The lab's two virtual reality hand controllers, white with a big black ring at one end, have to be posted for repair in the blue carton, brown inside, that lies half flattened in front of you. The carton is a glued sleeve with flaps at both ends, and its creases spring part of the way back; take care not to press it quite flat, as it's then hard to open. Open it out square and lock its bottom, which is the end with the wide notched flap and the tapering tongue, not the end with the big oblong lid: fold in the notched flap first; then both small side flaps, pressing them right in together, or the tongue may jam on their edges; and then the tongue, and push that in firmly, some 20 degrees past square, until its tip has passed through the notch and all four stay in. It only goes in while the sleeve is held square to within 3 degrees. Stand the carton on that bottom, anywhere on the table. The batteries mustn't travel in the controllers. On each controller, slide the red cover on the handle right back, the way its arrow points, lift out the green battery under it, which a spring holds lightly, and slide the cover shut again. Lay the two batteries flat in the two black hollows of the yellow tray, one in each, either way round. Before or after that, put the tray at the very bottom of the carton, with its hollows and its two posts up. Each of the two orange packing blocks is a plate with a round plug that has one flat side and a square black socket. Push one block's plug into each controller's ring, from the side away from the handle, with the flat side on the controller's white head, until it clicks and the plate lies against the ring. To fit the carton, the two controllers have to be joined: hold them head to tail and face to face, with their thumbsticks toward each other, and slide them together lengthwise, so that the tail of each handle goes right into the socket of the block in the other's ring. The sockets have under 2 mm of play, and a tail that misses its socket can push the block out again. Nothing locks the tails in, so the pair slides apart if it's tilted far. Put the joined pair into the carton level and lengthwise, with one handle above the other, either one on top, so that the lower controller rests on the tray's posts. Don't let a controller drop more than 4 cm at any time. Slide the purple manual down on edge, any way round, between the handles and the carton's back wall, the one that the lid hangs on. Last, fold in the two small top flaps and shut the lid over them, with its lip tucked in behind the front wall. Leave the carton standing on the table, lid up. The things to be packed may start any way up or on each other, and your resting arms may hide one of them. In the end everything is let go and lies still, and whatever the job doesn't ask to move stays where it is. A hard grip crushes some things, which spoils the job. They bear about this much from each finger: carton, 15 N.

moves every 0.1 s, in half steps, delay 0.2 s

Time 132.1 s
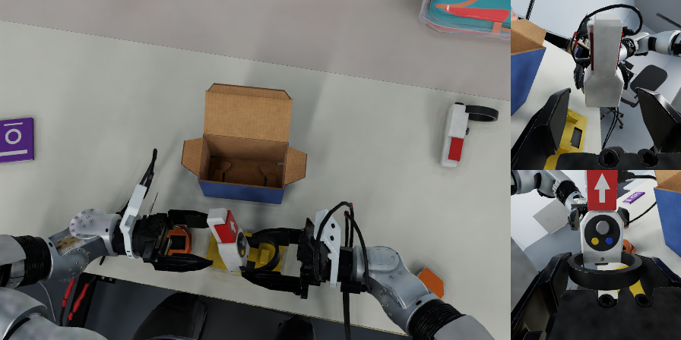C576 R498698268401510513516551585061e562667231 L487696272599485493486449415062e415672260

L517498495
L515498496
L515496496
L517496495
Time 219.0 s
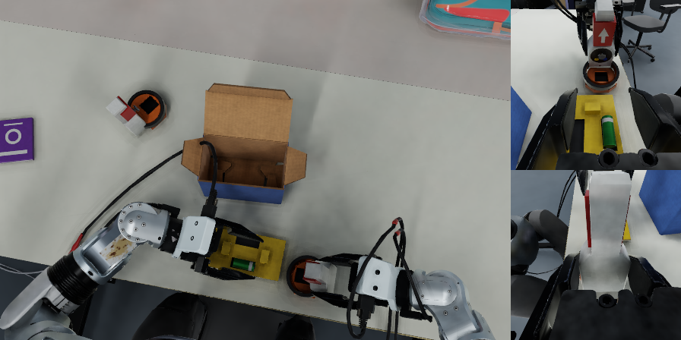C576 R522712261413546516520503598042e565666218 L500710268594525476476497403048e425696247

R520510499502504522490
R522510498502504522490
R520514497501504520490
R520518497501504518490
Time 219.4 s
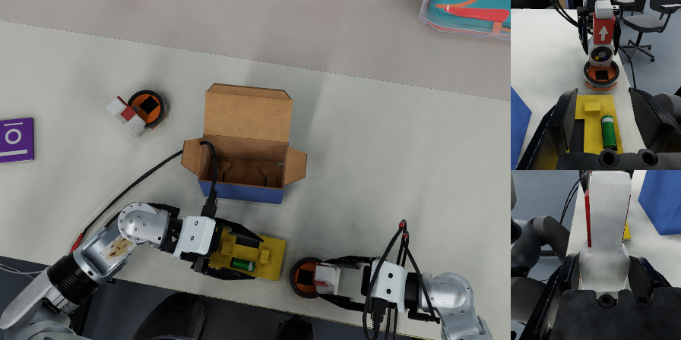C576 R525713260407534516518503598042e563672219 L500710268594525476476497403048e425696247

R520520497498504517490
R520522497496506516490
R518524497494508514490
R516528498492508510490
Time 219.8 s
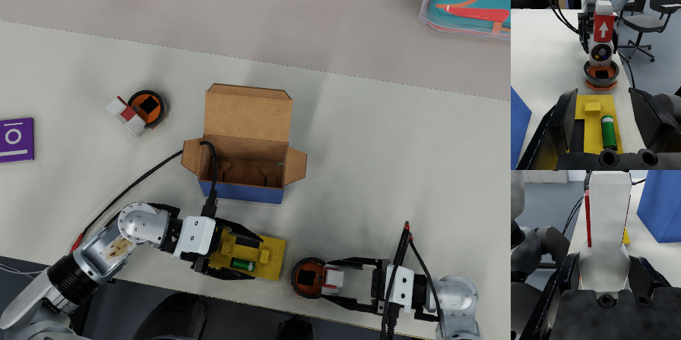C576 R526713260403520515515499599042e560679221 L500710268594525476476497403048e425696247

R511528495490512503490
R506516492495506504490
R504512493494504500490e500498506
R504512493492502500490e502496506
